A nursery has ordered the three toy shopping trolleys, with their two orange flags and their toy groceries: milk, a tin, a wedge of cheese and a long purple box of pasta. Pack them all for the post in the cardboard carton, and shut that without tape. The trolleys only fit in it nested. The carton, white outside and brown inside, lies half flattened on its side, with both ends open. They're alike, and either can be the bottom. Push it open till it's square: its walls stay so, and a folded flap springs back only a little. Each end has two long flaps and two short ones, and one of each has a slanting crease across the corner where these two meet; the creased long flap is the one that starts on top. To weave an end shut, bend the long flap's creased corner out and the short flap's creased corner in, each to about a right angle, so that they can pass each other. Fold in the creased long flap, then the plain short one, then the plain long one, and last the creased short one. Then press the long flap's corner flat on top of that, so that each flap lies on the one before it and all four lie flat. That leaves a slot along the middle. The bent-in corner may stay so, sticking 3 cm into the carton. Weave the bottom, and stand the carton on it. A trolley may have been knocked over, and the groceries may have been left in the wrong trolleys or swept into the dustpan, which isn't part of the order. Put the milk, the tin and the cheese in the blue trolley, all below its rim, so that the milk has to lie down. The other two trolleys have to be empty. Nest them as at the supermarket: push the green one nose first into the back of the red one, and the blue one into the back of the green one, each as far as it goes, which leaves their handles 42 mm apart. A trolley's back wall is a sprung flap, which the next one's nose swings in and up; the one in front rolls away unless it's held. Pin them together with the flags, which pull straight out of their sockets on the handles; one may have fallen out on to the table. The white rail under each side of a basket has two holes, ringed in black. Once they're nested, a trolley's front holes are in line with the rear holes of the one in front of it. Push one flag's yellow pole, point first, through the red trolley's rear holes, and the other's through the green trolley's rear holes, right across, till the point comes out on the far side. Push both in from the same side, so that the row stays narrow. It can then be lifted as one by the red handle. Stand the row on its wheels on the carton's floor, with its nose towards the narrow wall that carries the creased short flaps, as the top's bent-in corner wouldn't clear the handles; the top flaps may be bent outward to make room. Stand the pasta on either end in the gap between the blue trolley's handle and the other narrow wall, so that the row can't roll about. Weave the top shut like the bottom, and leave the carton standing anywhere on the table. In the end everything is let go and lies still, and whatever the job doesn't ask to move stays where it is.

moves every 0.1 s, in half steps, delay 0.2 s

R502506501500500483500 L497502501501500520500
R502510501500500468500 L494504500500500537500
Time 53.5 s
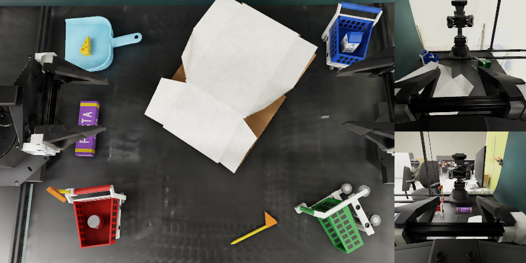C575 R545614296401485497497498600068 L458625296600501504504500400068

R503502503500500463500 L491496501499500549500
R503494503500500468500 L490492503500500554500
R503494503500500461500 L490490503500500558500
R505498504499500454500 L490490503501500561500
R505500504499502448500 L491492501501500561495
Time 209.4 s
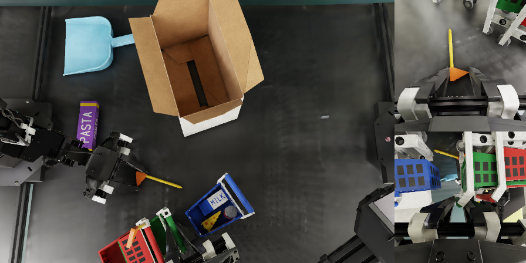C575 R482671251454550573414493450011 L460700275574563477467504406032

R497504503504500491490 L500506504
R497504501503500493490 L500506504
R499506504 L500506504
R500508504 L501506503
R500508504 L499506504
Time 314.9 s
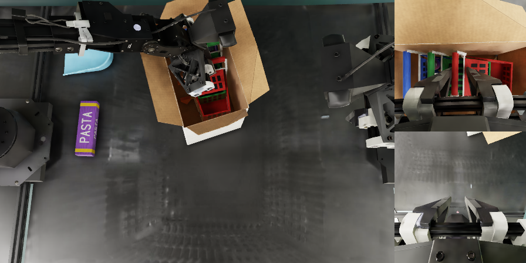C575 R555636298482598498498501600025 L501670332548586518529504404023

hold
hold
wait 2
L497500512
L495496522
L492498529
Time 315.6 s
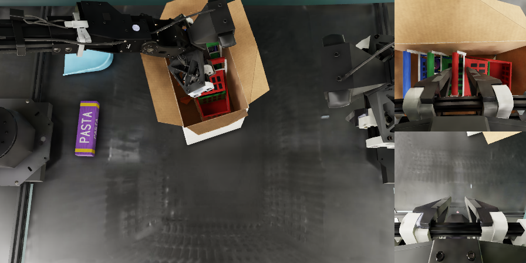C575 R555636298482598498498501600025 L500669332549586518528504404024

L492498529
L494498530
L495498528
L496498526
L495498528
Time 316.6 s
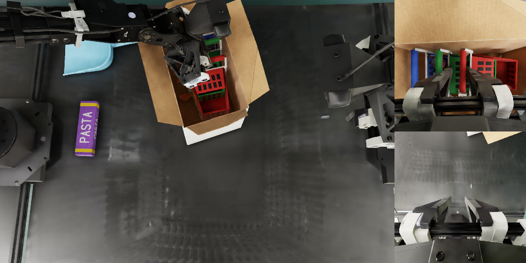C575 R555636298482598498498501600025 L498669336548586517527503404024

L497428503
L493396501
L489378500
R464506515499492513500 L481388484501492503500
R428512529497484525500 L469408464501486509500
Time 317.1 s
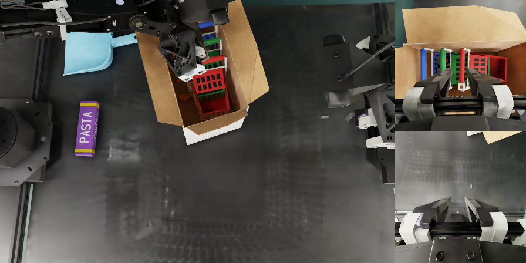C575 R555636298482598498498501600025 L496654336548586517527504404024

R405516544496482531500 L454444438503478514505
R400516550495484533500 L441468422506470517505
R398516549495484535500 L427484425511464515507
R397514547492482536500 L417496432516460515505
R403518543494486532500 L416490451524456505506
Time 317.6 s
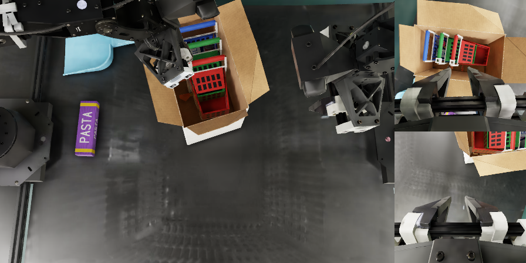C575 R534640305462592490478501598025 L483640321534590528549508413031

R409520539494490530500 L417486460529454499500
R426536524495494522500 L425486472530454490506
R441552513497498514500 L434490476528456485505
R467536506500502506500 L449506477524460484506
R490520503 L457518474519462484500
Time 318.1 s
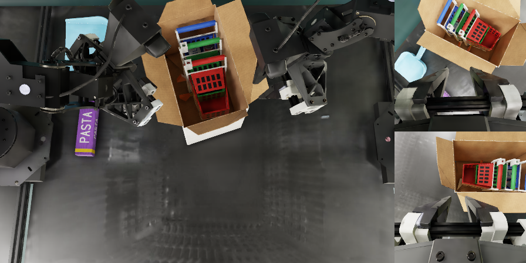C575 R518647310449584484470500595025 L468636312526582550575515436039

R500504500 L466544467515466491506
R503502497 L473564459510468496500
R503502497 L474592453507468503505
R503502497 L470612445505468509500
L458622444508468512505
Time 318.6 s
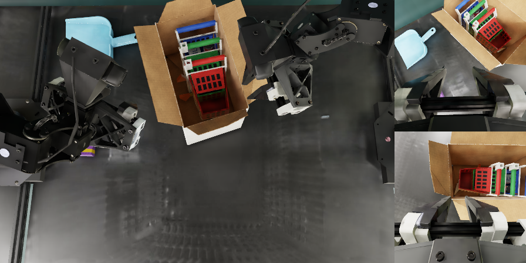C575 R516650311448584485470499596025 L461644302519577561592508461047

L448622447510466513500
R501496498 L434618456515464510505
L424614463520462508500
L409608474530460506505
L400600481535460503500
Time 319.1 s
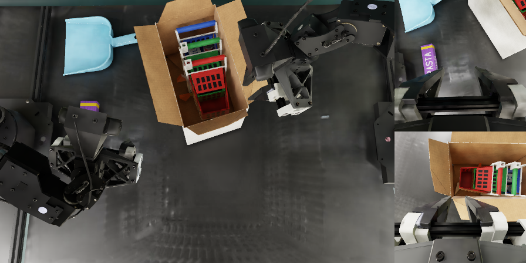C575 R517650311449584484471500596025 L448671289496575567599511493055

L387588496545460496506
L379578507552462493500
L415548513539476499500
L456520517524490505500
L482506519513496505500
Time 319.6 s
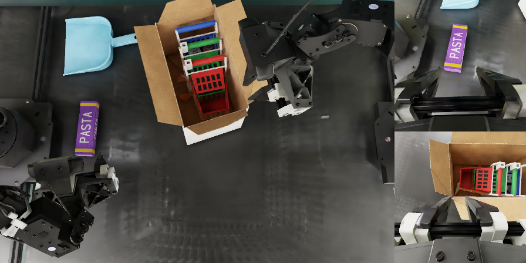C575 R517650311448584485471500596025 L429686285482559579598503521061

L486504518511498504500
L487504516511498504500
L489504517510498506500
L493500512509500504500
L495500507
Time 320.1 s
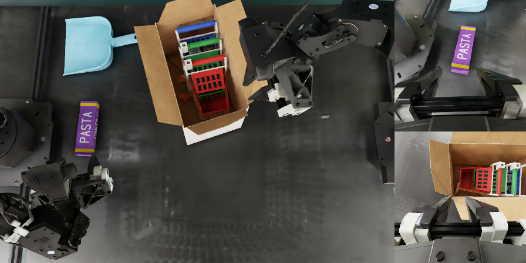C575 R517650311448584485471500596025 L428687287479555581597504522061

L498500506
hold
hold
hold
hold
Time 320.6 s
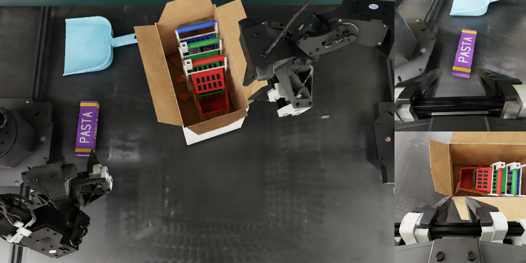C575 R517650311448584485471500596025 L427687288479553582597504522061

L501518509500504500500
L501532518500510500500
L501530513498510499500
L499528513498508499500
L499528513500506500500
L500524511
L499520508
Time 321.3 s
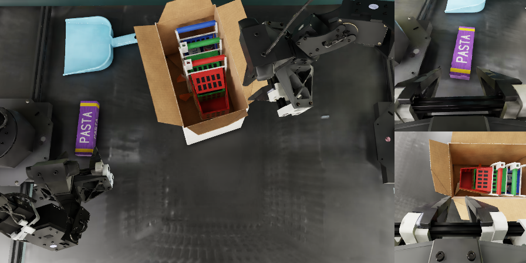C575 R517650311448584485471500596025 L427693291484553583599503517061

L500518506
L499516508
L500516506
L500516506
L498518506
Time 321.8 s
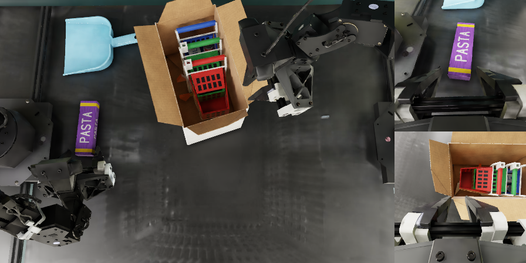C575 R517650311448584485471500596025 L427697292485553584599503516061

L498512506
L499506504
L499502504497500501490
L497502501497500501491
L497500503499500502487
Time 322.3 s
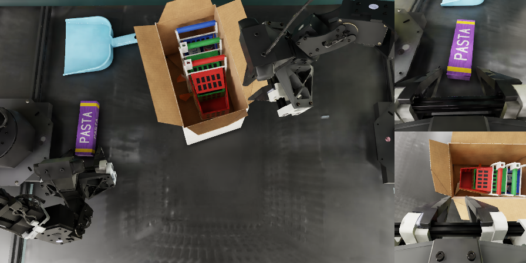C575 R517650311448584485471500596025 L427699293485553584599503515056

L500500500500500500491
L497500501500500500495
hold
hold
hold
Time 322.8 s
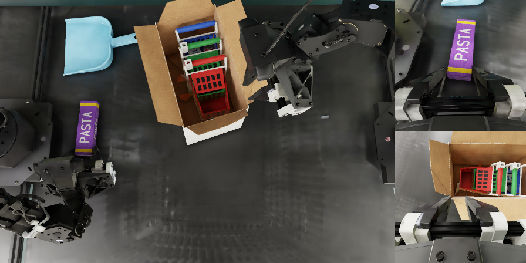C575 R517650311448584485471500596025 L427699293485553584599504515045

L500500500500500500492
L501500498498500499492
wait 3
L501500498500500500489
hold
hold
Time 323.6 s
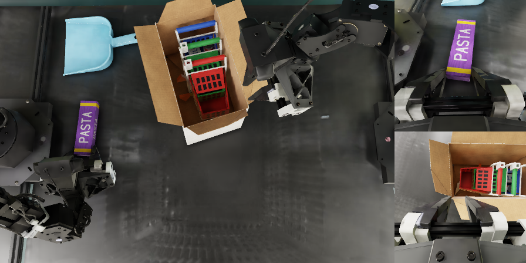C575 R517650311448584485471500596025 L427699293485553584599504515041

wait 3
R529478497500500496500 L503466499
R558456495501500492500 L503434499
R578438495504500489500 L522418489491494501490
R582436499505500487500 L537422478483488504490
R555460503504500491500 L563424472473480504490
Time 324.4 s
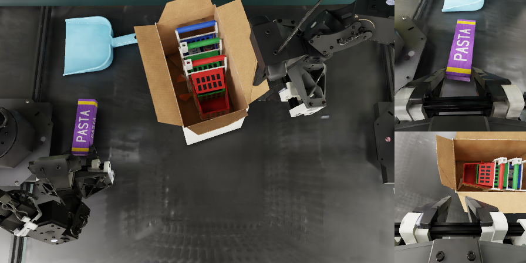C575 R524644309452586485470500595025 L427691292484554583599505515041

R523478507 L580422468465478501490
R503492510 L590412476461478500490
R496492511 L592402481458482496490
R496494509 L588390497460484492490
R497496507 L582384505461488491490
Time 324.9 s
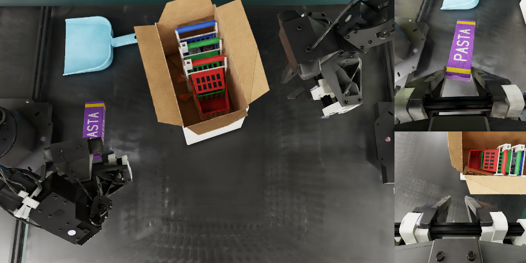C575 R532639308456589485469501595025 L443674287471572563595515527041

R499498504 L571374516462492487490
L565368522464494483490
L553362530465496479490
L544358535468500478490
L537368537470500479490
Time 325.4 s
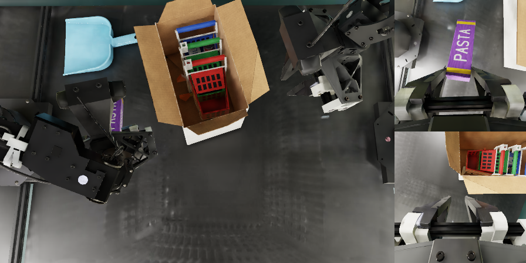C575 R532639309455588486470500595025 L457648291474589538595517527041

L532380532470500479490
L536404523468498483490
L541420516467498485490
L548442511465496486490
L555460507461496489490
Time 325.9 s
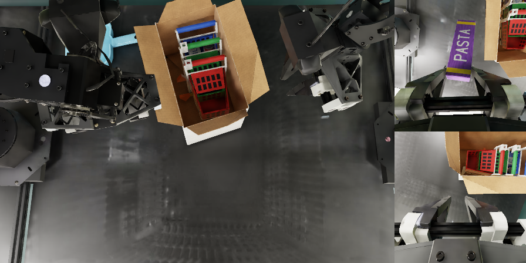C575 R532639309455588486470500595025 L463625297484598515596512523041

L564474507461494491490
L571480507459494490490
L576488509457494489490
L579490513458494487490
L579492519456494486490
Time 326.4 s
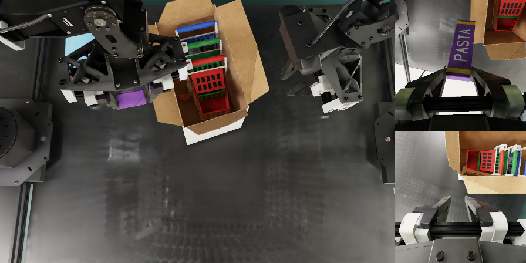C575 R532639309455588486470500595025 L475621298489598484596515523041

L578494525457492485490
L572498531460492482490
L565502533464494481490
L554516526473496482490
L544530520479496487490
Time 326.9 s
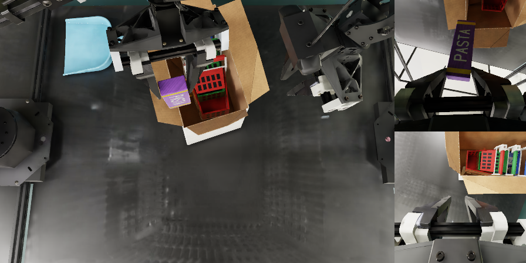C575 R531639309455588486470500595025 L489622304498589454596515524041

L529544508487498490490
L520558499493498497490
L513564494
L511566494497498501490
L510542497
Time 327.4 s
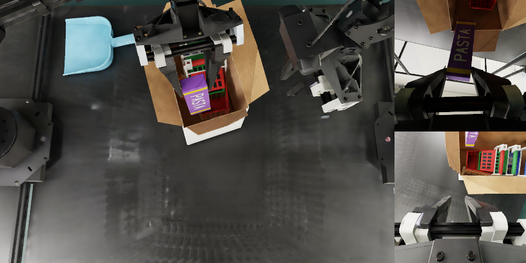C575 R531639309455588486470500595025 L494633306502584445596513525041

L508518497
L508502497
L506496496
L506496496
L506496496
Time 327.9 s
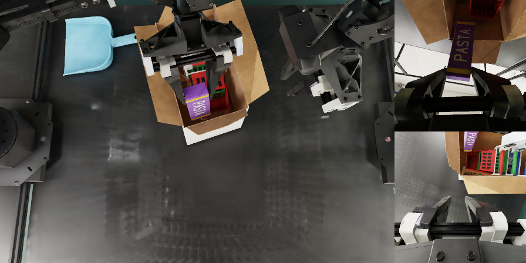C575 R531639309455588486470500595025 L495639306502584445596515526041

L506496496
L505496498
L504496500
L504496500
L502496501
L502496501
hold
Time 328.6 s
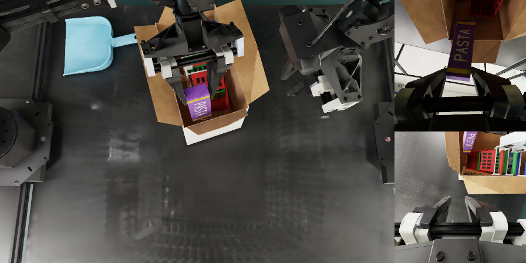C575 R531639309455588486470500595025 L495638306502583445596514525041

hold
L501504496
L501508492
L498512488
L496516490497500503490
L493518491
L493518491
L494520493
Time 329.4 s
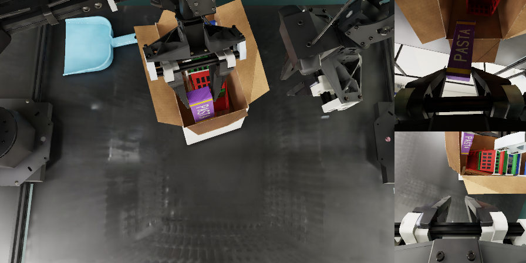C575 R531639309455588486470500595025 L496640304503583445596513525041

L493520495
L493518495
L493520497
L493520497
L493520497
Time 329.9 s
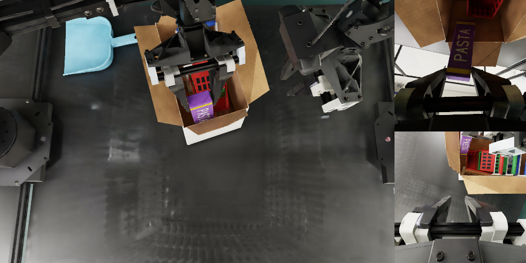C575 R531639309455588486470500595025 L496643304503583444596513525041

L493520497
L493522497
L494520498
L493516497
L493514497
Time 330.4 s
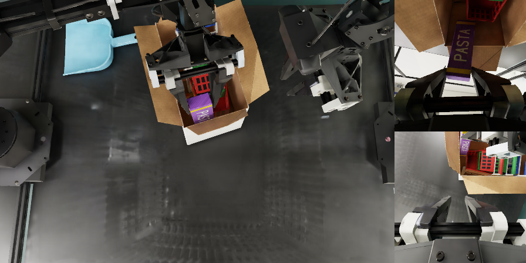C575 R531639309455588486470500595025 L496646304504583444596513525041

L493512497
L493510497
L493510497
L493508497
L494506498
L497504501
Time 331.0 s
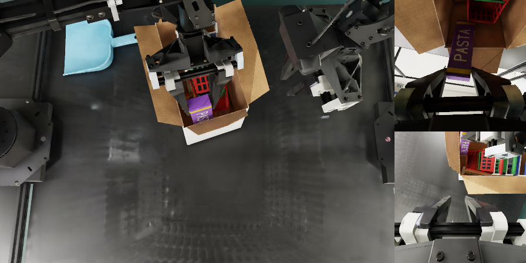C575 R531639309455588486470500595025 L495647303503583444596514525041

hold
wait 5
L503522503
L505544504499498502490
L509558504
L511560504499498504490
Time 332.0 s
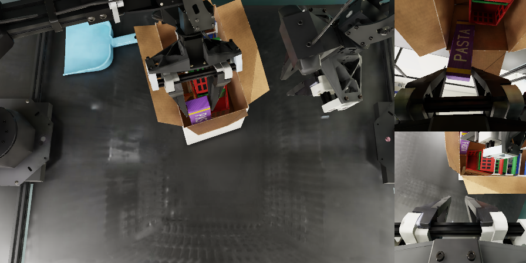C575 R531639309455588486470500595025 L495650303502583444596515525041

L507554505
L505546504
L505528504
L504524501
L502524501
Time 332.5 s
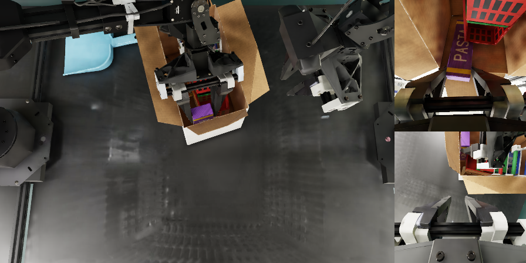C575 R531639309455588486470500595025 L497661304501583444595517526041

L502524501
L504520501
L504516501501500498490
L504512501
L502514501
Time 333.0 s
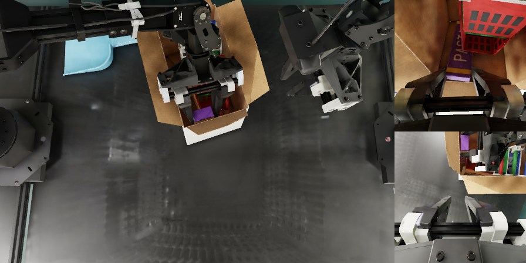C575 R531639309455588486470500595025 L497666304501583444595517526041

L502514501
L502512501
L502506501
hold
hold
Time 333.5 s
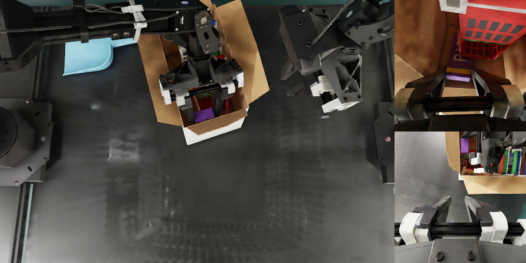C575 R531639309455588486470500595025 L498669304501583444595516526041

hold
L504502500501500496490
L508500501503500493490
L506498500503500493490
L503496497
L501490498
L501484498501502496490
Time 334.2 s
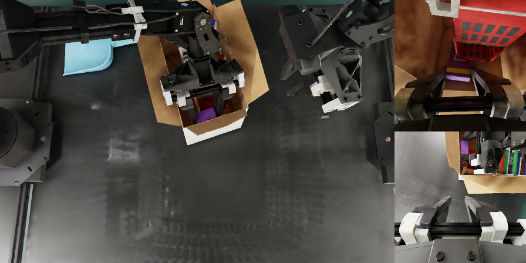C575 R531639309455588486470500595025 L499670305504583445596513526041

L502480501504502495490
L504476501507504494490
L505474504509504495490
L509470506509504493490
L512468507509504493490
L517468507510504491490
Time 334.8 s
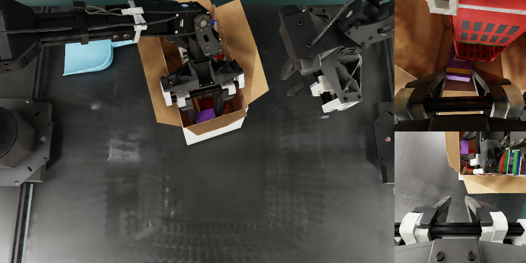C575 R531639309455588486470500595025 L498670305502585447596513524041

L514470503506502491490
L510474502505500493490
L508476501502500494490
L508476501503500493490
L509474499503500493490
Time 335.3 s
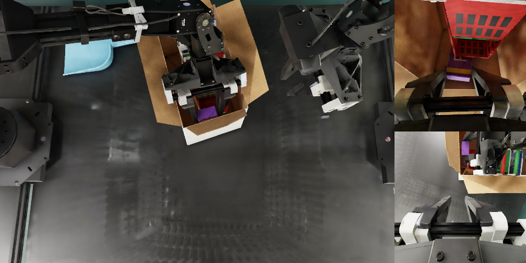C575 R531639309455588486470500595025 L499669306503586449597511523041

L509476499502500494490
L508478501502500494490
L504484501
L502490501
L502496501
hold
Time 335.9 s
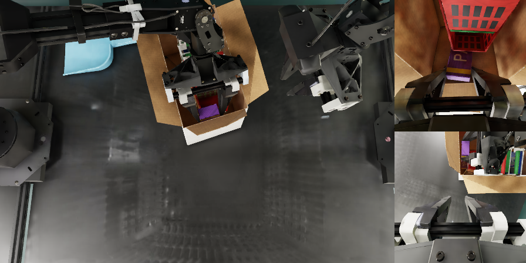C575 R531639309455588486470500595025 L500666306505586450597508523041

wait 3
L504502501501500498490
L508502501500502494490
L506504502
L504502500
L497488497498498499490
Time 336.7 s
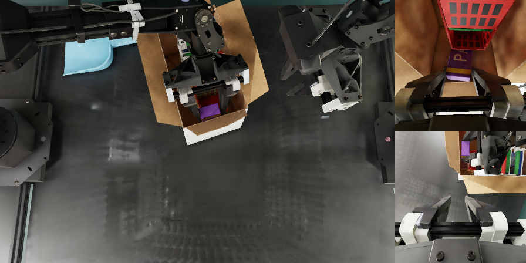C575 R531639309455588486470500595025 L501666306506587450597506524041

L491470494496498499490
L487438495
L483416495494498498490
L481400499
L480392501495500496490
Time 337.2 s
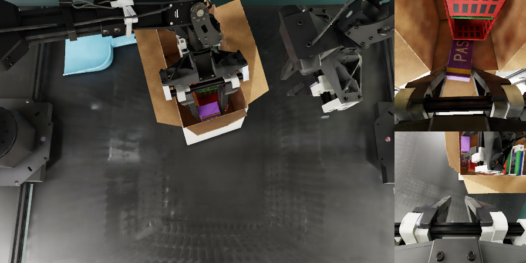C575 R531639309455588486470500595025 L499657304507586449597506524041

L478388506
L477384510498498495490
L473384513500502496490
L472386515502504494490
L470414516510518491490
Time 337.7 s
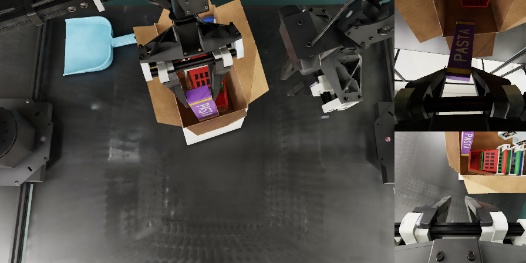C575 R531639309455588486470500595025 L495631304510585448597503523041

L469440518517528485490
L468472520525544482490
L468490521531554478490
L469508524532562479490
L466518521535568482490
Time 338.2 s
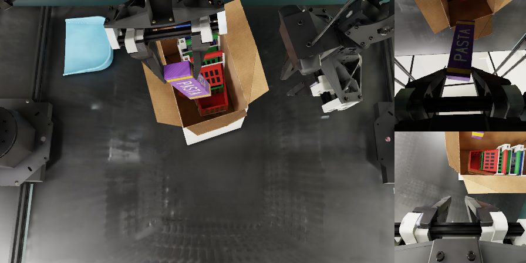C575 R531639309455588486470500595025 L488618308509590458599489497041

L466526521535572488490
L465528523534574490490
L464528524533574494490
L465524527535574495490
L465520529533576498490
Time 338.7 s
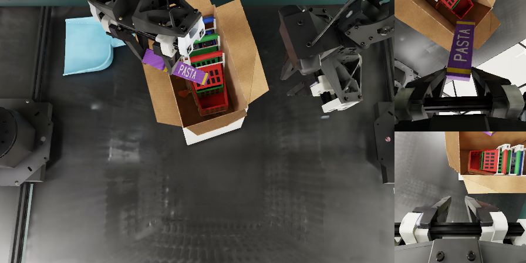C575 R531639309455588486470500595025 L479619312506598481579484440041

L464520531532576502490
L463518533532576506490
L465518533531576508490
L466514531532576513490
L467512534531576515490
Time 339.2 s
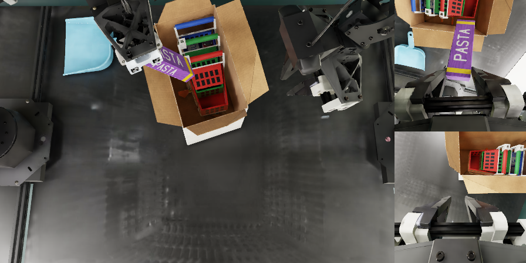C575 R531639309455588486470500595025 L471620318503600504529503404041

L467510534529576520490
L466510536530576523490
R474504533501502498500 L468508537528574526490
R445508562502502494500 L471506536527574528490
R429508586503504493500 L471502536528574533490
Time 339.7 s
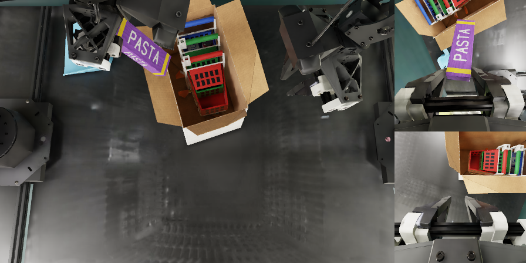C575 R530639310456589486470500595025 L462619325501597526468525408041

R425508590501504492500 L471500536527572535490
R425508590503502493500 L471500534526570538490
R427508591503502493500 L473500534527570541490
R432516578505502493500 L474496533528568544490
R436522567504502495500 L476494533527568545490
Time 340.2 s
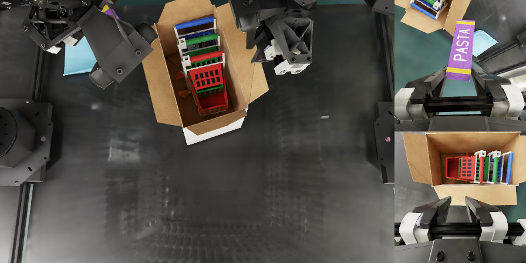C575 R513643331462592488473502596025 L454615333500588547415525453041

R444538542503500497505 L487502523517542533490
R452552528503498499505 L497512514510518519490
R459564510 L503518508504504510490
R461572500 L507520503503504510490
R475546492 L507520503501502509490
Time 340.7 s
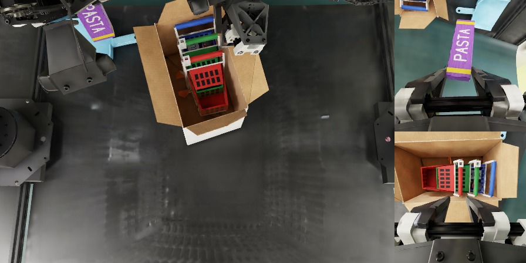C575 R503654339465593489475502597029 L451612336500583555404516476041

R488520487 L507520503501502509490
R497502486 L506518502501502509490
R501498487 L506514502500502506490
R500496489 L504508501
R502496490 L504506501
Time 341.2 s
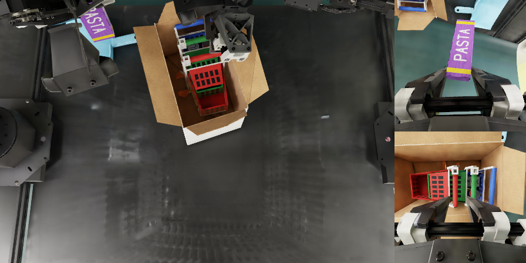C575 R499660340464593490475501597029 L451614337498583556404514477041

R501496492
R500496494
R500494496
R501492498
R500492500
